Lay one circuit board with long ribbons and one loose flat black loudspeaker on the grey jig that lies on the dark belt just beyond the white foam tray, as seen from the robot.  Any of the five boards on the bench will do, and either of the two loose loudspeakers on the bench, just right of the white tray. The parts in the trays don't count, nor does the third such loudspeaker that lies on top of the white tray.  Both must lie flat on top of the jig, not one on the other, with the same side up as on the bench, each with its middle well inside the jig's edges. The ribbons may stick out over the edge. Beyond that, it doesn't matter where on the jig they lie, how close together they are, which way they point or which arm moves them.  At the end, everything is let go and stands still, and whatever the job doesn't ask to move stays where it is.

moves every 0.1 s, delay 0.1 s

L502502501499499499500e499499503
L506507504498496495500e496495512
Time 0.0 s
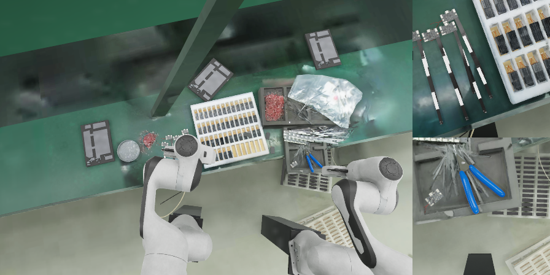C579 R637764263501600499599499487078e622679149 L486765283499600501599501486078e469680169

L513516508495492490500e493490526
L520528514491486484500e489484545
L526541520487479481500e489479567
L526554526483473480500e492478586
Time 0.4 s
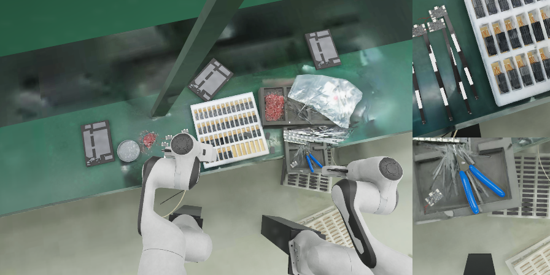C579 R637764263501600499599499487078e622679149 L489768284509600498599490494078e468678173

L523565531479466482500e500480602
L514575534477461487500e511486612
L501584535476456493500e524494617
L487590534477452501500e537504616
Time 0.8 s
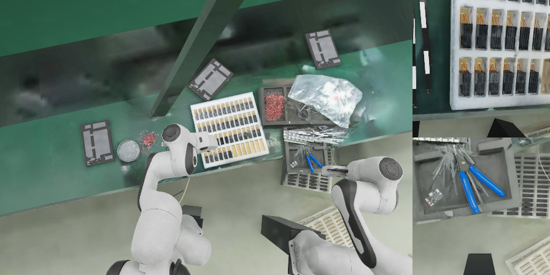C579 R637764263501600499599499487078e622679149 L495785290533594488591472531078e466674196

L470592532480451508500e548514610
L455589530483451515500e556523601
L441581527487452520500e562531589
L431567527492454525500e569536575
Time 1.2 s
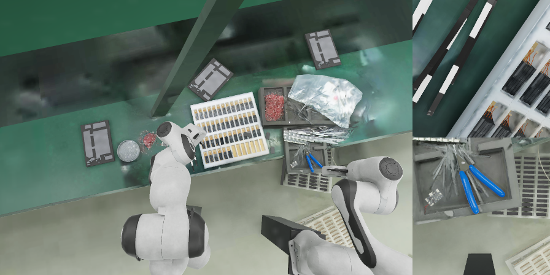C579 R637764263501600499599499487078e622679149 L484813298535593488560488579078e479677226

L426551527497459528500e572540561
L428535525500465528500e568540548
L435522523503472526500e561538536
L448512520504478522500e551533526
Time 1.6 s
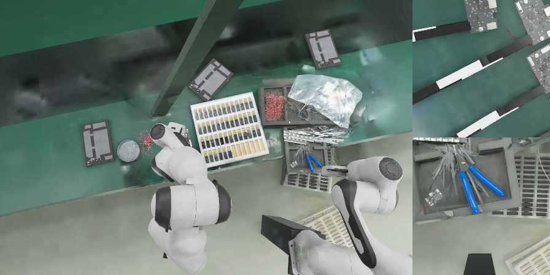C579 R637764263501600499599499487078e622679149 L465824304517599495529500596078e493684240

L464506515503485516500e538526517
L480504509502491510500e526517510
L490502505501495506500
L495502503500497504500
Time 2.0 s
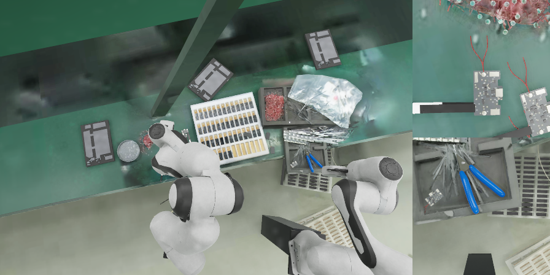C579 R637764263501600499599499487078e622679149 L455826308503600500515500599078e502690245

L497501502500498503500
L498501502500498503500
L498502501500498503500
L498502501
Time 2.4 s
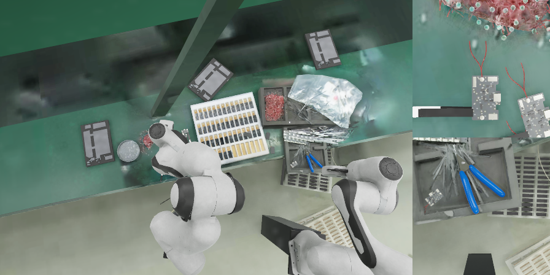C579 R637764263501600499599499487078e622679149 L454826308502600500514500599078e503691246

L498503501
L499502501
hold
hold
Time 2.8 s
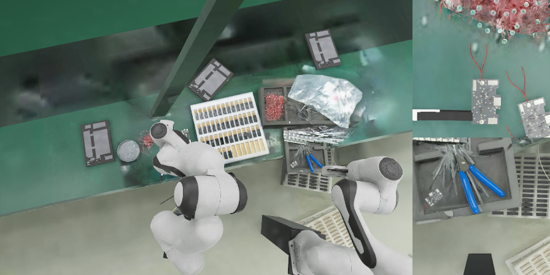C579 R637764263501600499599499487078e622679149 L454826308499600500513500599078e505692246

hold
hold
hold
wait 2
L488507502501500506460
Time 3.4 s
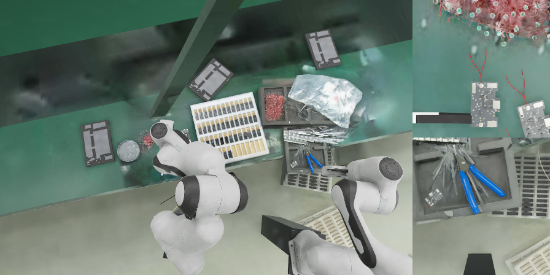C579 R637764263501600499599499487078e622679149 L454826308499600500513500599078e506693247

L476514504502500512460
L473517504501501513476
L473524503500502515500
L475527504500502515511
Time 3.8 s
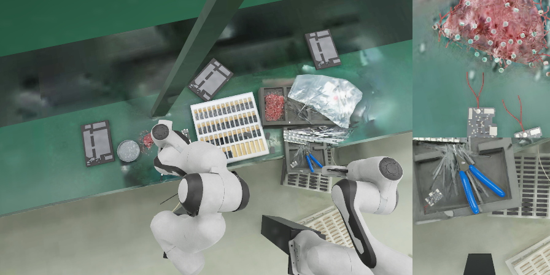C579 R637764263501600499599499487078e622679149 L449828309490599503511498599033e508696248

L480523504500503511500
L486523503499503509500
L490522503499503507500
L493517503499502505500
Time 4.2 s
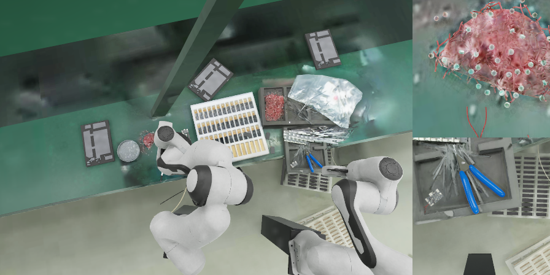C579 R637764263501600499599499487078e622679149 L444833310478597504512499599039e513703253

L494516503499502503500
L495515503
L495512503
L496512502
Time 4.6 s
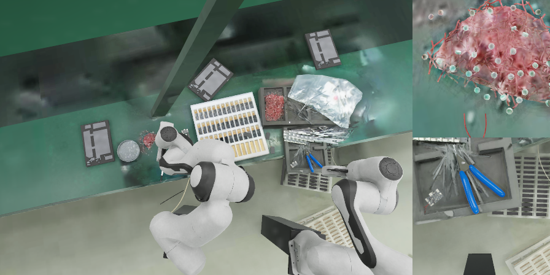C579 R637764263501600499599499487078e622679149 L444836310474597503512500599039e515707256

L496511502
L497511502
L497510502
L497509502
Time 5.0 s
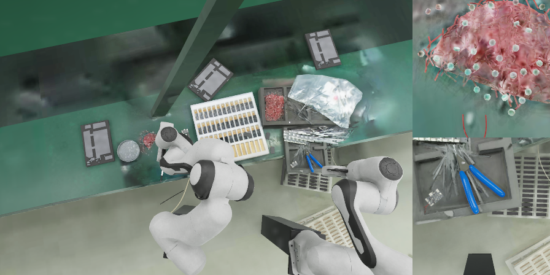C579 R637764263501600499599499487078e622679149 L444838310474597503512500599039e514708257

L496509502
L496508502
L496508502
L497508502
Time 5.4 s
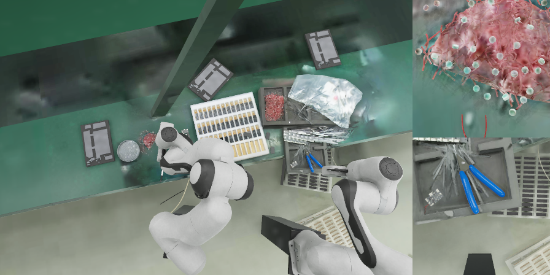C579 R637764263501600499599499487078e622679149 L444839310474597503512500599039e514709257

L497508502
L497508502
L497508502
L497507502
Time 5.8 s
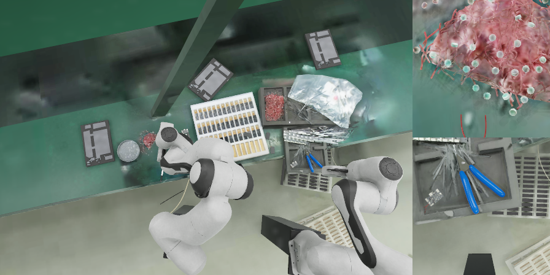C579 R637764263501600499599499487078e622679149 L444840310474597503512500599039e514709258

L497507502
L497507502
L497507501
L497506501
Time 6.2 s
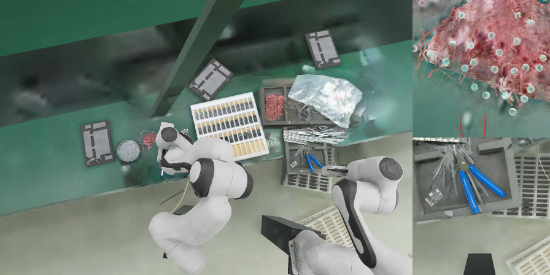C579 R637764263501600499599499487078e622679149 L444840310474597503512500599039e514710258

L497505501
L496505501
L496505501
L496505501
L496505501
L496505501
L496505501
L496505501
L496505501
L496505501
L496502501
L496499501
L496499501
L496499501
L496499501500501500495
L496499501500501500495
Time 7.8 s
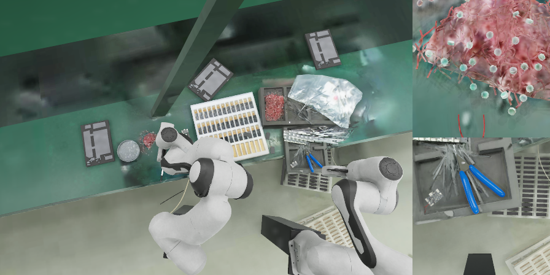C579 R637764263501600499599499487078e622679149 L444840310474597503513500599037e514710258

L497499501500501500490
L499499501500501500490
L500500501500500500490
L501500500500500500490
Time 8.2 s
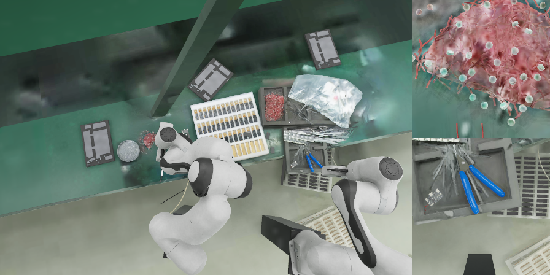C579 R637764263501600499599499487078e622679149 L442840310474596504513500599021e513710259

L501500500500500500495
L501500500500500500495
L501499500500500500495
L501499500500500499505
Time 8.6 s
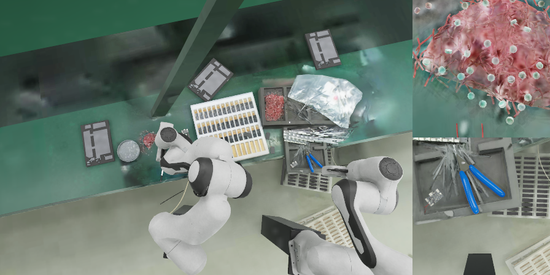C579 R637764263501600499599499487078e622679149 L443840311474596504513500599020e513710259

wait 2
L501489500
L501480500
L501457500500501499500
L504437498500501499500
L521440498499504498500
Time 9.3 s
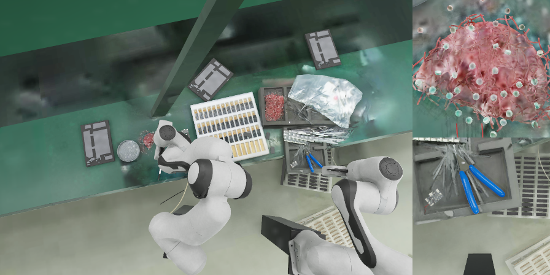C579 R637764263501600499599499487078e622679149 L440835313472596505516500599020e513707256

L537452497499506497500
L548468498499508498500
L551482501499509499500
L549490504498510500500
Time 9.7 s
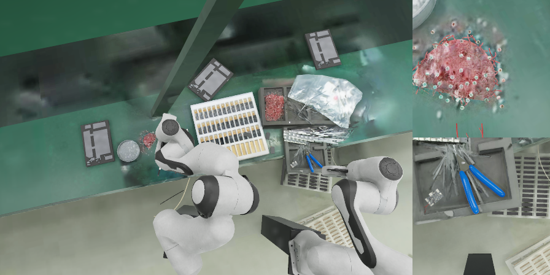C579 R637764263501600499599499487078e622679149 L449820317473596508524498597020e517699245

L548494506498510500500
L535495503498507500500
L534495507499507500500
L536495510499509500500
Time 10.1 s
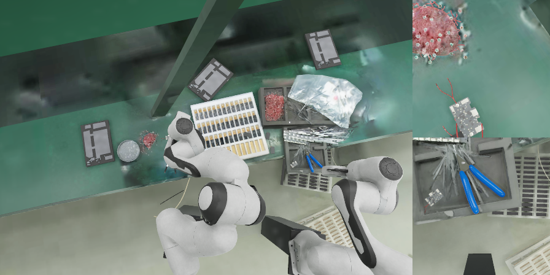C579 R637764263501600499599499487078e622679149 L462819320473596511535499594020e521698239

L542494514499510501500
L536496510499508500500
L538497510499509501500
L539499511499510501500
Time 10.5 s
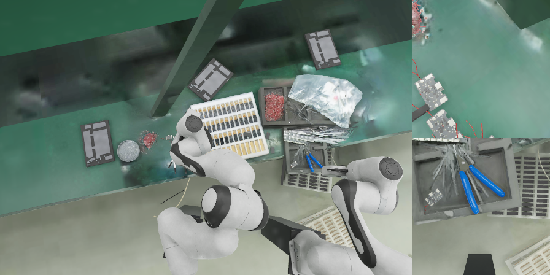C579 R637764263501600499599499487078e622679149 L472817324475596515545498589020e523698236

L543499514499512502500
L535499511499509502500
L534499514499510502500
L534499517499512503500
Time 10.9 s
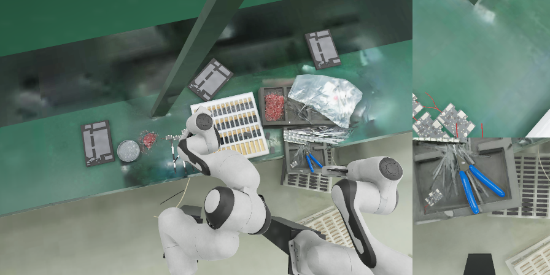C579 R637764263501600499599499487078e622679149 L484817329477596518555498584020e525698234

L537500521499514503500
L529501517499511503500
L528501521499512504500
L527502525498513504500
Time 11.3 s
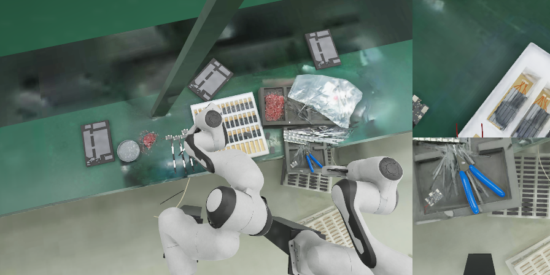C579 R637764263501600499599499487078e622679149 L495815335479595522564496576020e526699234

L529502531498514504500
L522503526498511503500
L519503530499512503500
L518503534499513504500
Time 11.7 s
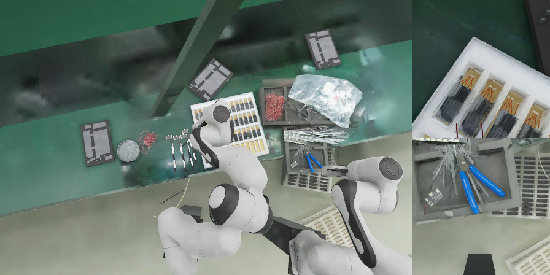C579 R637764263501600499599499487078e622679149 L503815342481595526574497567020e528702236

L521503540499515504500
L516503533499511503500
L515504535498511503500
L513504538498513503500
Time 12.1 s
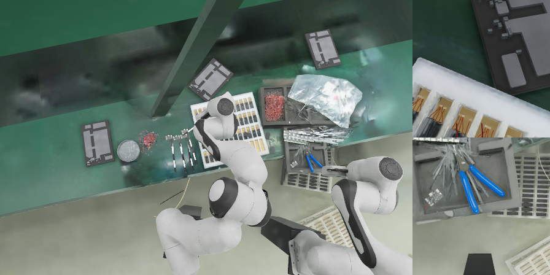C579 R637764263501600499599499487078e622679149 L509814352483594529582497557021e528705241

L514503544499515503500
L511504535499512503500
L510504537498511503500
L510505539498512503500
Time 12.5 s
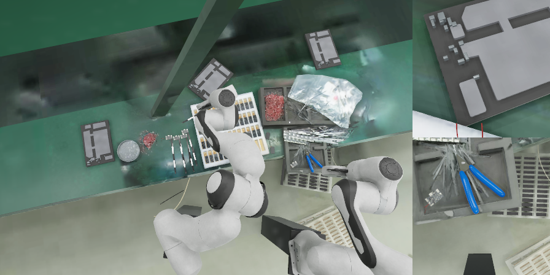C579 R637764263501600499599499487078e622679149 L512813363486594532588497547021e526709247

L512504545499514503500
L510505537499511502500
L510506539499511502500
L512507540498512502500
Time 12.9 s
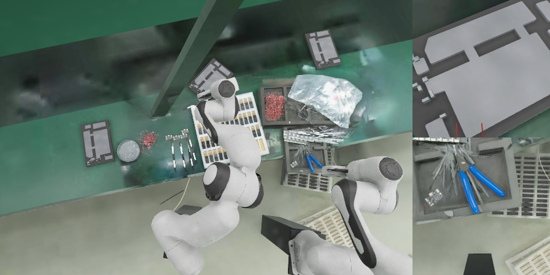C579 R637764263501600499599499487078e622679149 L514812375489593535593498536021e523714254

L514506545499514503500
L512506537498511502500
L512508539499511502500
L514509541499512502500
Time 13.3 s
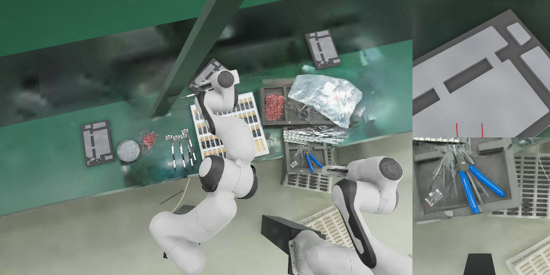C579 R637764263501600499599499487078e622679149 L516811386492593537597498526021e520720261

L516510546499513503500
L514510537499511503500
L514519536499511502500
L515528535499511502500
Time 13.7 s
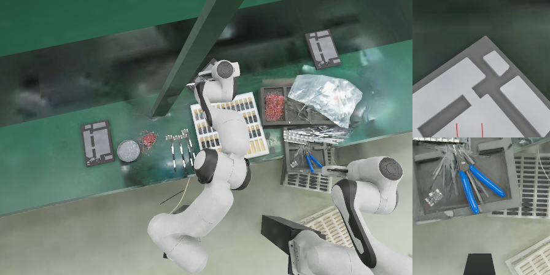C579 R637764263501600499599499487078e622679149 L518812398496592538599498516021e516728268

L515528529498510502500
L513534520499509502500
L512536511499507502500
L512531504499506502500
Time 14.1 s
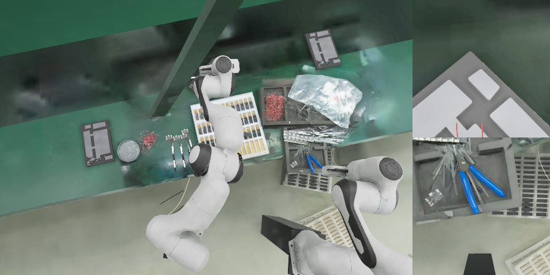C579 R637764263501600499599499487078e622679149 L519818406498592539600498509021e511738273

L512528501499505502500
L512524501499504502500
L511518501500503501500
L510518501
